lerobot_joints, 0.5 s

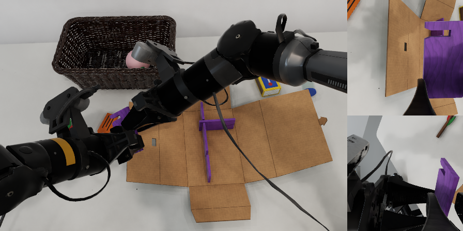R joints 39 111 -75 65 56 -34, 249 96 186, -22 78 -59, 44 -46 -77, 26. L joints -39 62 -30 -2 22 -51, 214 112 169, 46 -46 -76, 7 -83 55, 43. Camera 6 11 625, 50 4 -86, -1 -100 -5
{"right_j1.pos": 39.0, "right_j2.pos": 110.7, "right_j3.pos": -75.2, "right_j4.pos": 65.1, "right_j5.pos": 56.0, "right_j6.pos": -33.6, "right_grip.pos": 26, "left_j1.pos": -39.2, "left_j2.pos": 62.4, "left_j3.pos": -29.7, "left_j4.pos": -1.7, "left_j5.pos": 21.6, "left_j6.pos": -51.1, "left_grip.pos": 43}

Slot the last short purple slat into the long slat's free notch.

{"right_j1.pos": 39.4, "right_j2.pos": 111.5, "right_j3.pos": -75.6, "right_j4.pos": 64.8, "right_j5.pos": 55.1, "right_j6.pos": -33.4, "right_grip.pos": 23, "left_j1.pos": -39.2, "left_j2.pos": 62.4, "left_j3.pos": -29.7, "left_j4.pos": -1.7, "left_j5.pos": 21.6, "left_j6.pos": -51.1, "left_grip.pos": 37}
